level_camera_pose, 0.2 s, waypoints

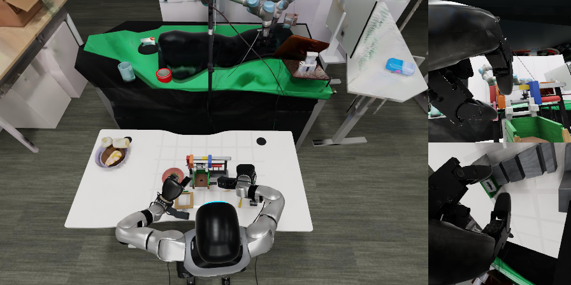R 140 1061 505, 15 99 -3, -9 5 99, 30, tips -9 68 128, 0 108 126, -44 50 62. L -127 947 439, 41 61 68, -64 72 -26, 25, tips -15 -70 126, -14 -105 125, -52 -47 58. Camera 1138, -1 82 57, 100 1 0
R535765376515599497491505599030t500500500i500500500m500500500 L468737360541561568436572474025t500500500i500500500m500500500

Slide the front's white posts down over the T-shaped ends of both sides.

R538764379528596502489501599038i500499500 L468737360542561568436572475031
